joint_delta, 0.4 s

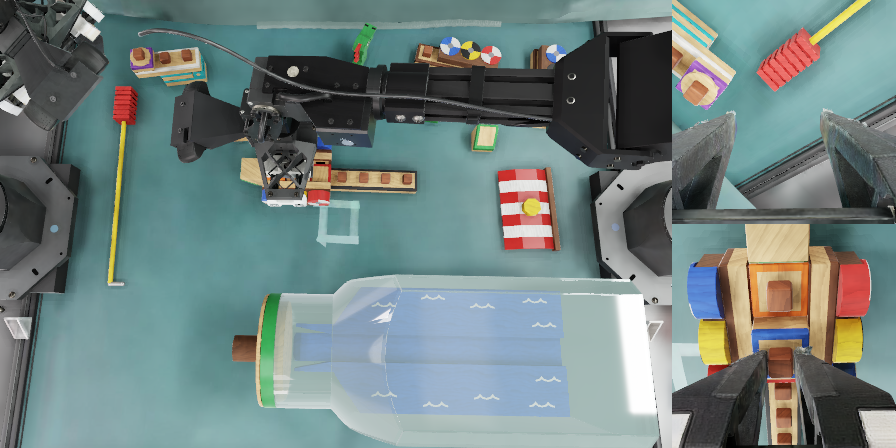R joints -8 41 -28 -2 79 -7, 82 54 76, 1 -3 -100, 100 -2 1, 13. L joints 50 -28 50 1 58 91, 176 321 138, 14 -10 -99, -73 66 -17, 45. Camera -126 4 667, 21 -1 -98, 1 -100 1

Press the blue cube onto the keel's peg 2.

R500501511501486502487 L500500500500500500499
